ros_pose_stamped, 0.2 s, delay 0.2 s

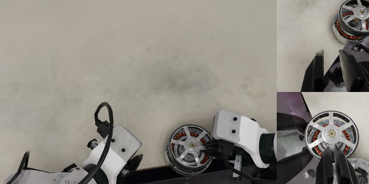R 231 -118 74, 26 70 -66, 94 -35 0, 7. L 233 20 96, 49 -58 -65, -77 -64 0, 21. Camera 70 30 692, 43 -5 -90, -11 -99 0
right_pose: {position: {x: 0.2310, y: -0.1180, z: 0.0736}, orientation: {x: -0.749, y: -0.518, z: -0.338, w: 0.237}}
right_gripper: {position: 0.0067}
left_pose: {position: {x: 0.2326, y: 0.0205, z: 0.0962}, orientation: {x: 0.823, y: -0.386, z: 0.378, w: 0.177}}
left_gripper: {position: 0.0208}

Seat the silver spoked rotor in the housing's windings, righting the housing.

right_pose: {position: {x: 0.2312, y: -0.1187, z: 0.0706}, orientation: {x: -0.754, y: -0.515, z: -0.336, w: 0.231}}
right_gripper: {position: 0.0000}
left_pose: {position: {x: 0.2327, y: 0.0250, z: 0.0887}, orientation: {x: 0.832, y: -0.382, z: 0.366, w: 0.169}}
left_gripper: {position: 0.0216}
